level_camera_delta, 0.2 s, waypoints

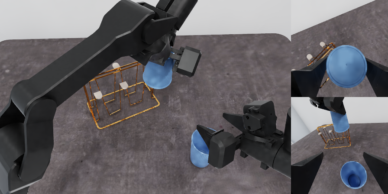R 156 415 283, -58 36 73, 82 23 53, 86. L 40 368 456, 15 74 66, 93 12 -36, 63. Camera 623, 0 76 66, 100 0 0

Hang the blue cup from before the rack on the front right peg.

R522543475491500478501 L500500500500500500481
